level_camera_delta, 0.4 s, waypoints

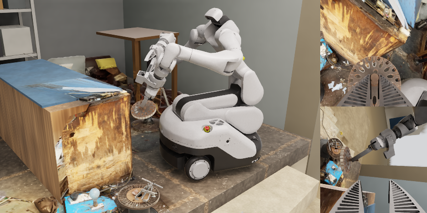R -71 418 1839, -36 34 -87, -13 -94 -31, 64. L -93 591 1659, -35 80 49, 29 -41 87, 17. Base. Camera 1133, 0 34 94, 100 0 0

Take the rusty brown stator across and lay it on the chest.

R500500500500500500501 L484387532497512505483 B500500500
